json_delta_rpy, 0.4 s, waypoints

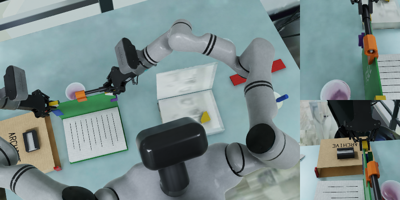R 369 78 229, 5 70 -71, 100 -8 -1, 15. L 380 273 199, 1 -58 -82, -99 9 -7, 13. Camera -68 83 1194, 34 -12 -93, -32 -95 0

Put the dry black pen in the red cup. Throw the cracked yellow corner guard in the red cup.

{"right": {"position": {"x": -2.7, "y": -37.5, "z": 0.9}, "rotation": {"roll": 0.0, "pitch": 0.2, "yaw": -0.3}, "grip": 0.00}, "left": {"position": {"x": 0.3, "y": 0.0, "z": -0.1}, "grip": 0.00}}
